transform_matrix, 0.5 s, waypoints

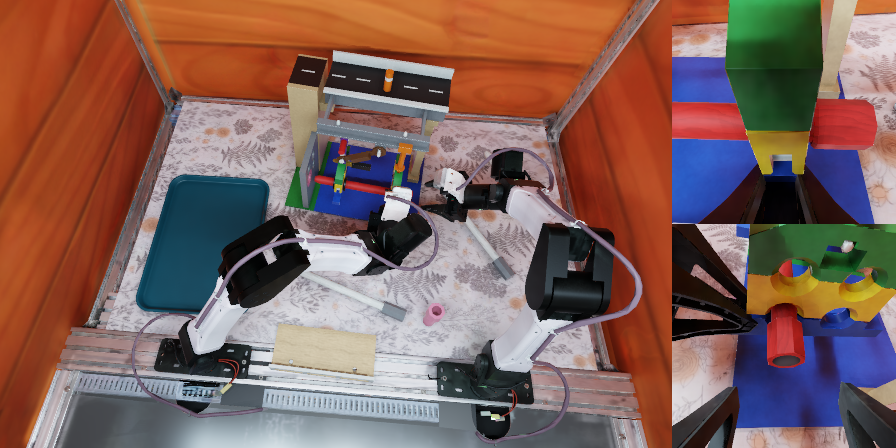R 393 -171 119, 26 82 -51, 96 -15 25, 56. L 375 -90 91, 91 -8 -41, -9 -100 -1, 18. Camera -135 19 940, 47 2 -88, 8 -100 2
right matrix: -0.129 0.957 0.260 0.393 0.555 -0.148 0.819 -0.171 0.822 0.250 -0.512 0.119; gripper: 0.056
left matrix: 0.412 -0.091 0.906 0.375 -0.044 -0.996 -0.080 -0.090 0.910 -0.007 -0.415 0.091; gripper: 0.018

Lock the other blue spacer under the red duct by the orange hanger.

left matrix: 0.529 -0.111 0.841 0.372 -0.051 -0.994 -0.099 -0.090 0.847 0.009 -0.532 0.118; gripper: 0.000
